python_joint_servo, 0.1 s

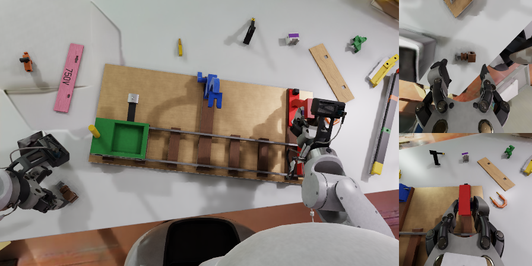R joints -102 -68 65 -116 -77 38 23, 396 -198 94, 87 -9 -48, -12 -99 -3, 32. L joints 124 -34 -110 -104 33 -47 -59, 208 425 61, 5 -32 -95, -69 -69 20, 71. Camera 155 195 868, 23 -14 -96, -3 -99 14
right.servo_j([-1.786, -1.188, 1.138, -2.022, -1.337, 0.657, 0.407])
right.gripper.move(0.032)
left.servo_j([2.157, -0.596, -1.922, -1.810, 0.581, -0.820, -1.032])
left.gripper.move(0.071)

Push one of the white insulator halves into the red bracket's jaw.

right.servo_j([-1.782, -1.192, 1.141, -2.017, -1.341, 0.653, 0.414])
right.gripper.move(0.000)
